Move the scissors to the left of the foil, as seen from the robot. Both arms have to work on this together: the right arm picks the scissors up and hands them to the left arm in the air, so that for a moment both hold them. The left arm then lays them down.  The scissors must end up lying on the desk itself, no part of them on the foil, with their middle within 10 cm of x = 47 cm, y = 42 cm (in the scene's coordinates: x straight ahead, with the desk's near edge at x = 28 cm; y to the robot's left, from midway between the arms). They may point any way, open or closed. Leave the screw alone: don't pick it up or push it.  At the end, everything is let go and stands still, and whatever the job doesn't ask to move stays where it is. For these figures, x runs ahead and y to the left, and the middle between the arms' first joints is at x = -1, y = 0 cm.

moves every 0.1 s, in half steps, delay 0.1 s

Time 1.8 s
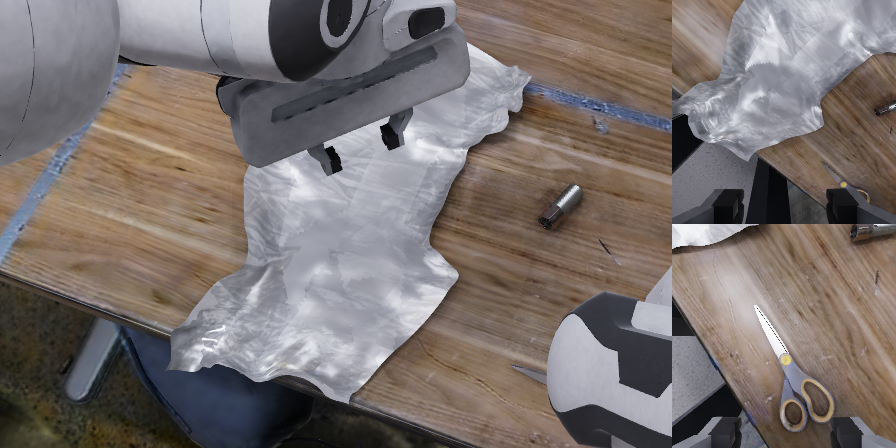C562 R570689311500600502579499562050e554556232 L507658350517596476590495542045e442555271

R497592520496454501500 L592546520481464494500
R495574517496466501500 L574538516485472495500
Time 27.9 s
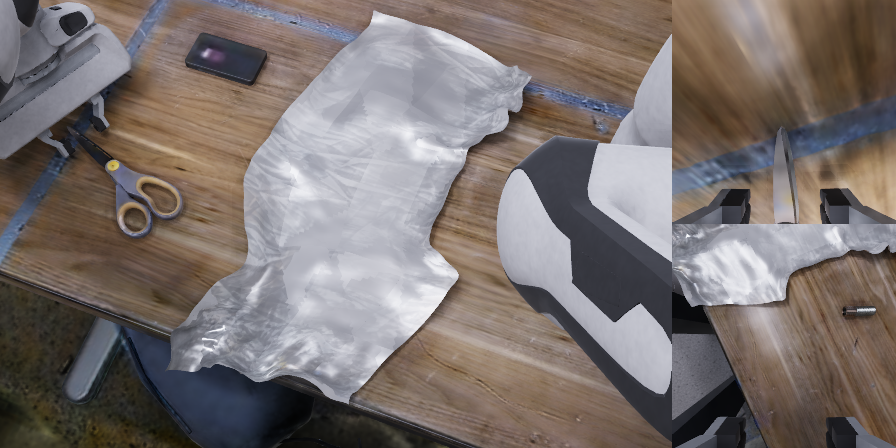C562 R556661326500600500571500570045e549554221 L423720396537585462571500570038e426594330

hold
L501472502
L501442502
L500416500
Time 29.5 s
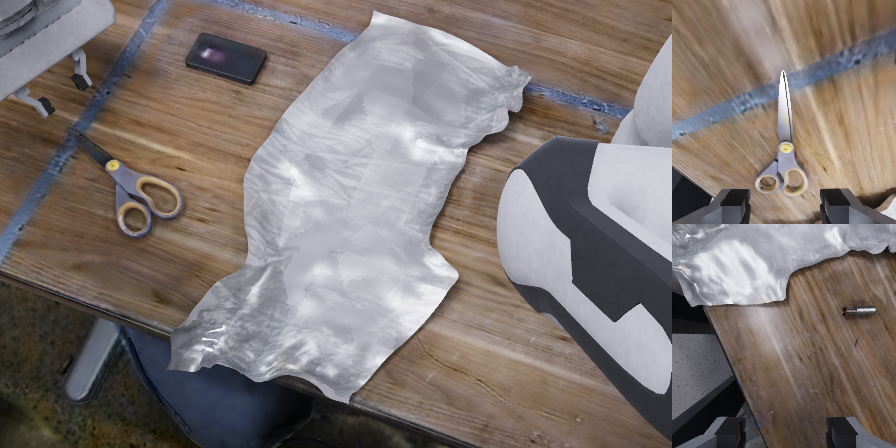C562 R556661326500600500571500570045e549554221 L423698395537585463571500571038e427582321

L499502504
L498502507
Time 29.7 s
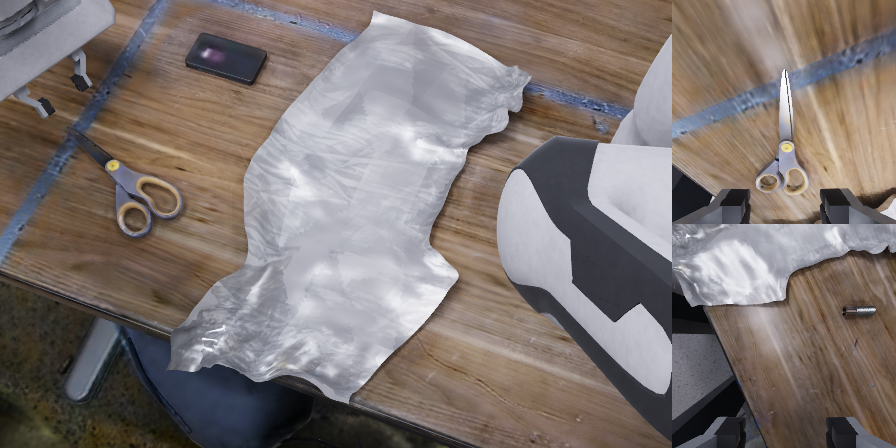C562 R556661326500600500571500570045e549554221 L423698395537585462571501571038e427582321

L498502507
L498504507
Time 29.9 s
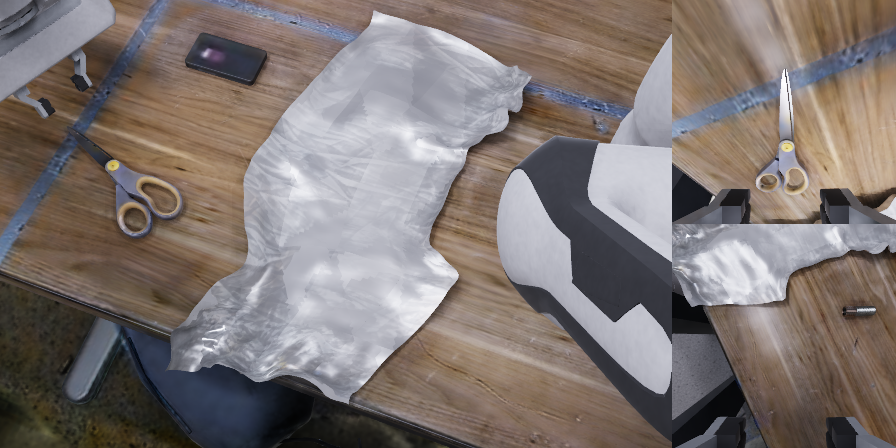C562 R556661326500600500571500570045e549554221 L423698395537585462571501571038e427582321

L499504504
L499504503
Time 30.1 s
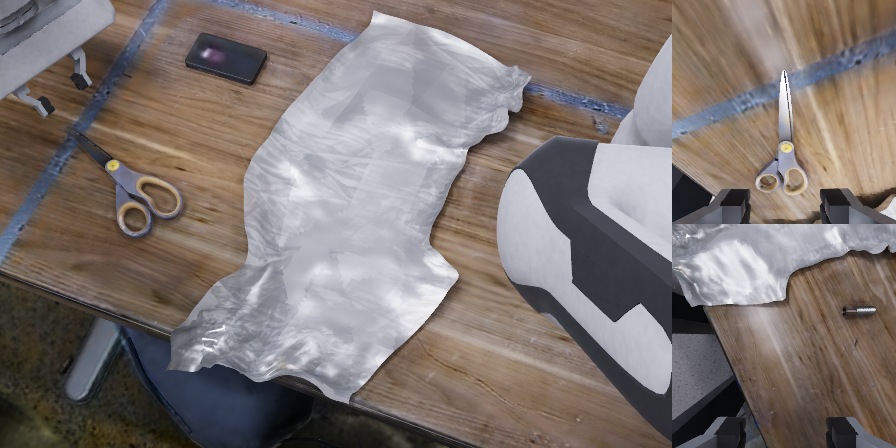C562 R556661326500600500571500570045e549554221 L423698396537585462571501571038e427582321

hold
hold
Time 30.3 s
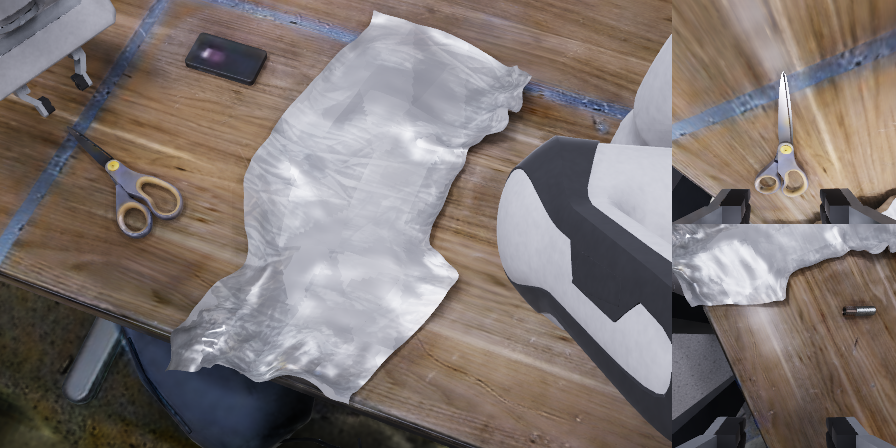C562 R556661326500600500571500570045e549554221 L423699396537585462571501571038e427583322

hold
hold
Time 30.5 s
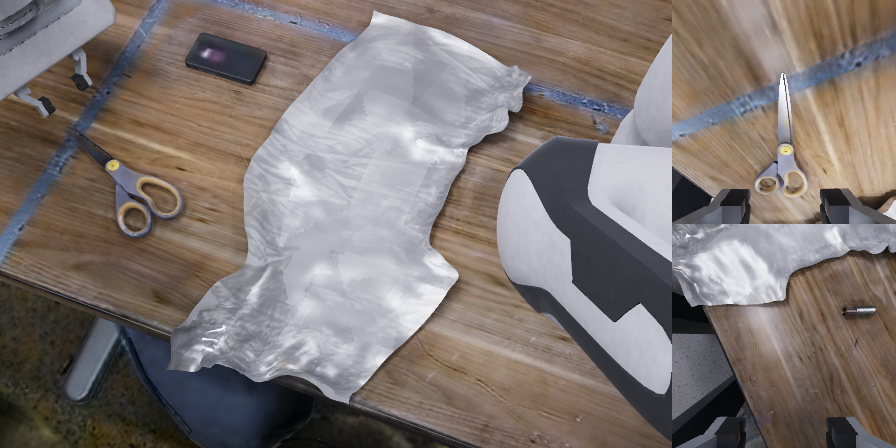C562 R556661326500600500571500570045e549554221 L423699396537585462571501571038e427583322

hold
hold
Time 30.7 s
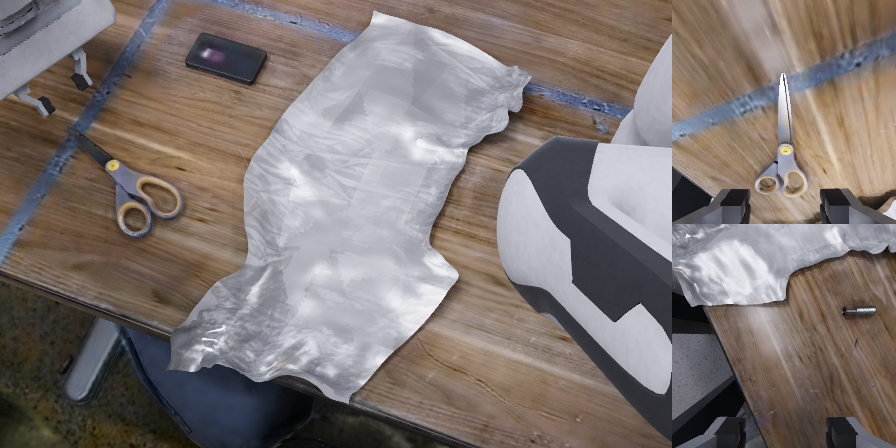C562 R556661326500600500571500570045e549554221 L423699396537585462571501571038e427583322

hold
hold
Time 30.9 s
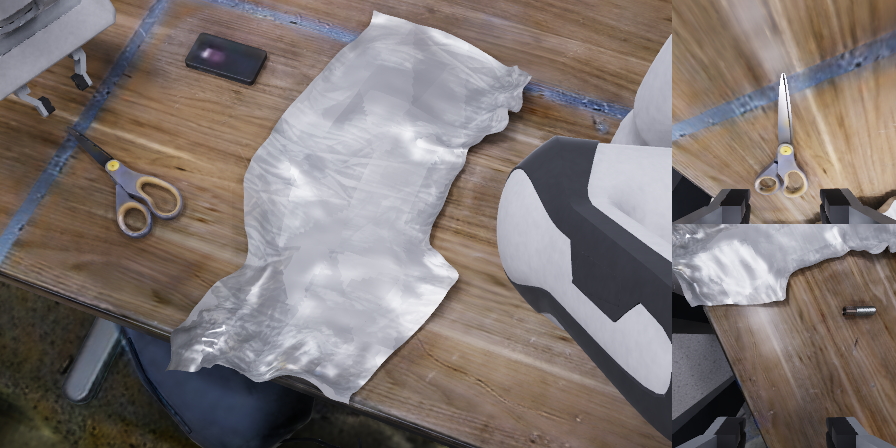C562 R556661326500600500571500570045e549554221 L423699396537585462571501571038e427583322

hold
hold
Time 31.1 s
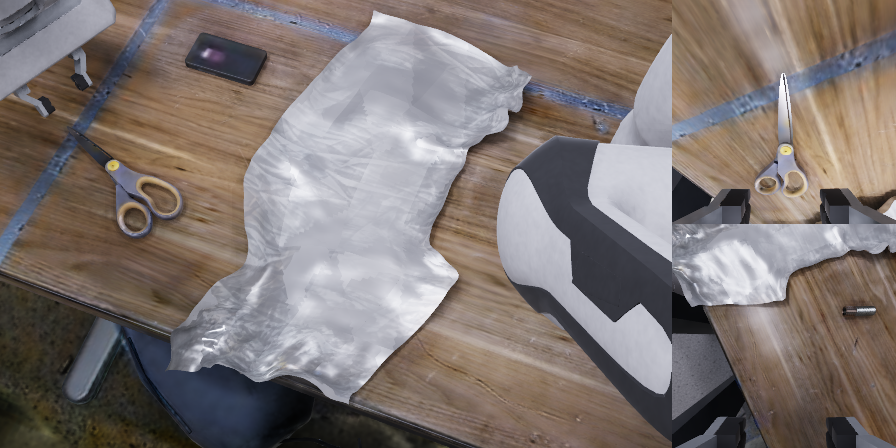C562 R556661326500600500571500570045e549554221 L423699396537585462571501571038e427583322

hold
hold
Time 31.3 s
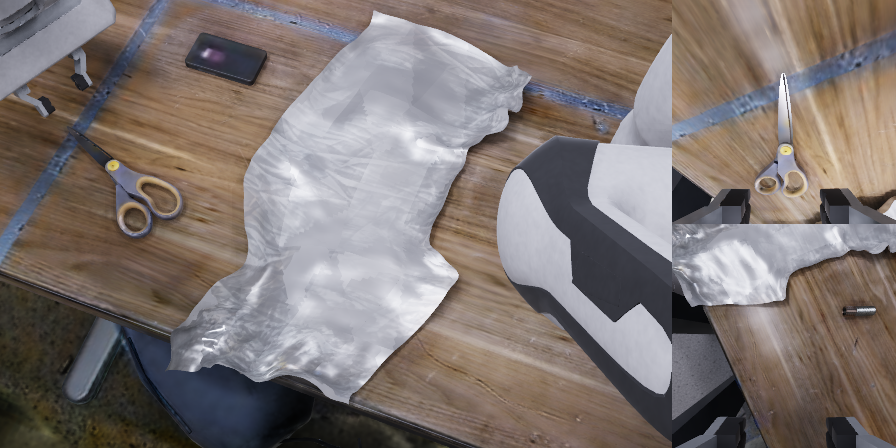C562 R556661326500600500571500570045e549554221 L423699396537585462571501571038e427583322

hold
hold
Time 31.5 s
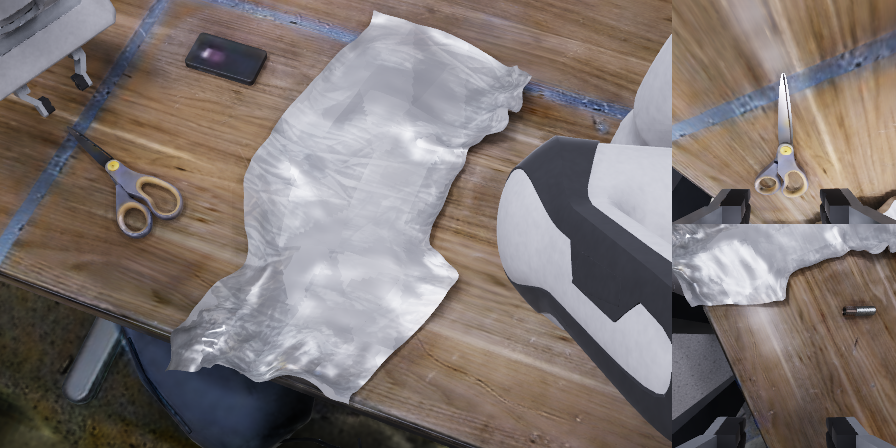C562 R556661326500600500571500570045e549554221 L423699396537585462571501571038e427583322

done
